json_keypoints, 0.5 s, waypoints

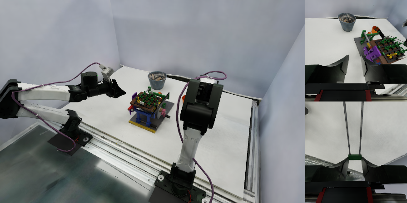R 305 -280 89, 12 10 -99, 56 -83 -2, 43. L 285 177 161, 91 -34 -21, -31 -93 17, 44. Camera -290 -340 692, 68 37 -63, 47 -88 -1
{"right": {"points": [290.9, -292.2, 207.4, 287.3, -253.5, 89.5, 323.1, -305.9, 88.3]}, "left": {"points": [175.1, 218.6, 186.6, 274.9, 147.5, 166.9, 294.8, 207.0, 155.9]}}

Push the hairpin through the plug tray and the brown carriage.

{"right": {"points": [287.4, -273.7, 265.9, 288.2, -246.2, 148.6, 305.7, -255.9, 148.2]}, "left": {"points": [176.4, 215.9, 189.7, 277.7, 145.6, 174.4, 297.0, 205.8, 161.2]}}
